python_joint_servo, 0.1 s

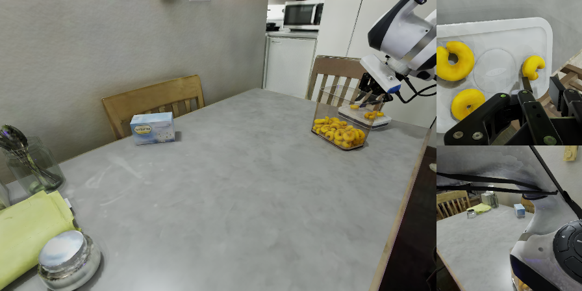R joints -42 41 2 -106 51 173 25, 527 -506 62, 44 -23 -87, 77 -41 50, 27. Camera 371 419 365, 60 -59 -53, -71 -70 -3
arm.servo_j([-0.733, 0.714, 0.027, -1.843, 0.893, 3.017, 0.444])
arm.gripper.move(0.027)

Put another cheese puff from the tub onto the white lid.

arm.servo_j([-0.665, 0.643, -0.086, -1.884, 0.795, 2.908, 0.542])
